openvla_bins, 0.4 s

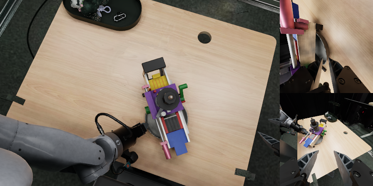R 317 87 718, -55 -31 77, 69 -69 22, 42. L 12 99 915, 59 -28 76, -65 40 65, 15. Camera 937, 0 -29 -96

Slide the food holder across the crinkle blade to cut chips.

102 104 127 123 129 130 141 121 128 116 127 128 127 182
